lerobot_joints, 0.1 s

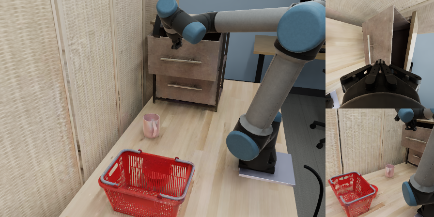R joints -203 -104 113 -124 -134 -34, 398 -210 425, 1 -76 -65, 1 -65 76, 1. Camera 95 1011 752, 26 -85 -46, -95 -30 0
{"j1.pos": -202.9, "j2.pos": -104.1, "j3.pos": 113.3, "j4.pos": -124.3, "j5.pos": -134.3, "j6.pos": -34.2, "grip.pos": 2}

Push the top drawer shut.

{"j1.pos": -202.8, "j2.pos": -102.0, "j3.pos": 118.8, "j4.pos": -136.4, "j5.pos": -138.8, "j6.pos": -37.2, "grip.pos": 0}
